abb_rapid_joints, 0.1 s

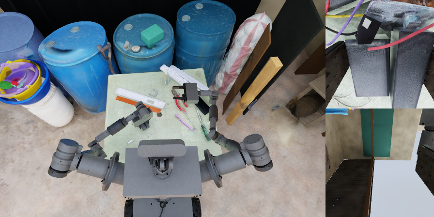R joints 136 -112 -27 -43 59 106 71, 538 -104 205, -1 100 9, -100 -1 0, 78. L joints 54 111 -57 -86 -20 106 -93, 373 127 36, -1 0 -100, 55 -84 -1, 59. Camera -173 1 1326, 46 -1 -89, -3 -100 0
T_ROB_R: MoveAbsJ [136.4,-112.3,-27.2,-42.5,58.9,106.0,71.2], vmax, fine, tool0;
T_ROB_R: g_MoveTo 78.0;
T_ROB_L: MoveAbsJ [54.2,111.0,-57.2,-85.7,-20.3,106.0,-93.4], vmax, fine, tool0;
T_ROB_L: g_MoveTo 58.9;

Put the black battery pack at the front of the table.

T_ROB_L: MoveAbsJ [55.4,110.8,-56.2,-84.9,-19.5,103.7,-92.9], vmax, fine, tool0;
T_ROB_L: g_MoveTo 43.9;
